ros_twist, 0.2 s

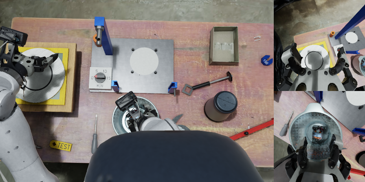R 263 22 100, 31 29 -91, 60 -80 -5, 78. L 459 349 267, 78 -20 -59, -26 -97 -1, 121. Camera 188 23 1067, 17 0 -98, 3 -100 0

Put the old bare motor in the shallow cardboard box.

right_twist: {linear: {x: -0.009, y: 0.011, z: -0.025}, angular: {x: 0.00, y: 0.06, z: -0.03}}
right_gripper: {position: 0.078}
left_twist: {linear: {x: 0.000, y: 0.000, z: 0.000}, angular: {x: 0.00, y: 0.00, z: 0.00}}
left_gripper: {position: 0.121}
